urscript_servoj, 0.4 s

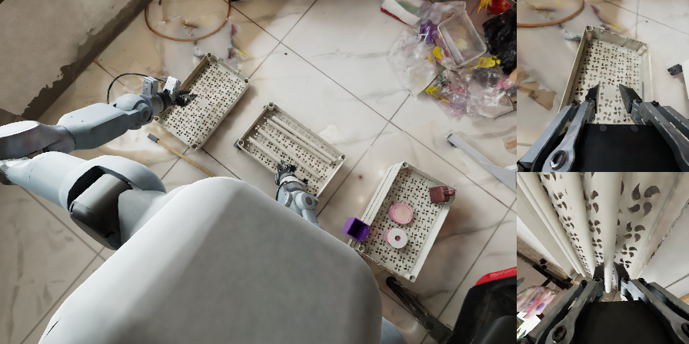R joints -72 74 -14 93 130 25 27, 322 60 68, 46 42 -78, -88 10 -47, 17. L joints 88 -29 -12 -77 -74 1 9, 370 495 91, 67 -12 -74, 6 -98 21, 36. Camera 91 18 1181, 14 8 -99, 52 -85 0
servoj([-1.2591, 1.2901, -0.2391, 1.6239, 2.2763, 0.4302, 0.4666]) # right
rq_move(213) # right
servoj([1.5351, -0.4980, -0.2065, -1.3433, -1.2886, 0.0213, 0.1609]) # left
rq_move(165) # left

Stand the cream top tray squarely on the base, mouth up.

servoj([-1.2521, 1.2795, -0.2529, 1.6229, 2.2952, 0.4396, 0.4529]) # right
rq_move(255) # right
servoj([1.4925, -0.5263, -0.1950, -1.2016, -1.1548, -0.0802, 0.2438]) # left
